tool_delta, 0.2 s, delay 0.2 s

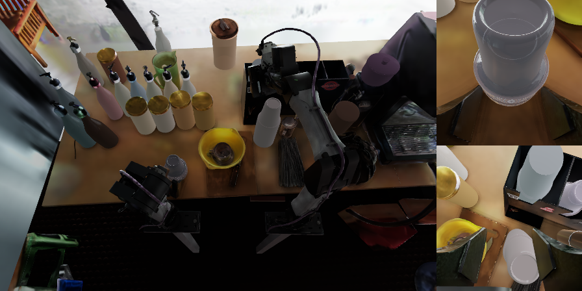R 141 687 613, -29 62 73, 93 2 36, 67. L -206 966 379, 46 27 85, 88 -1 -47, 87. Camera 986, -1 88 48, 100 2 0

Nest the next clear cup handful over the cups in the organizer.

R481439473518500484501 L500500500500500500501
